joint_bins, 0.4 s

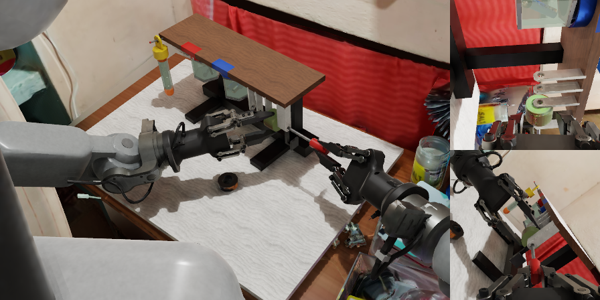R joints 46 -16 -110 124 9 16 6, 456 -223 159, 79 59 -16, 46 -40 79, 15. L joints 161 59 -92 -83 -157 13 41, 517 -136 157, 25 -96 10, -8 8 99, 45. Camera -123 -199 736, 69 16 -70, 12 -99 -12

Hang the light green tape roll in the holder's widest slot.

128 128 128 128 128 128 128 0 128 124 129 123 130 126 129 126
